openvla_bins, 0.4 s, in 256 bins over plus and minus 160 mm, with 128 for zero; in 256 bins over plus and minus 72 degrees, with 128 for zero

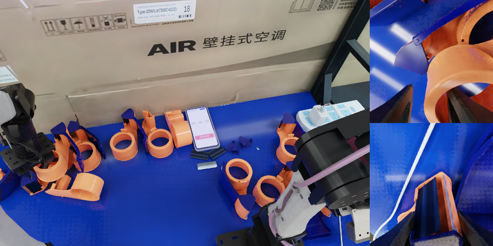R 383 199 707, -10 34 94, -97 18 -17, 41. L -384 123 706, -15 69 71, 67 -46 58, 35. Camera 733, 0 -60 -80

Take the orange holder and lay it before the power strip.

128 128 128 128 128 128 177 128 128 128 128 128 128 0
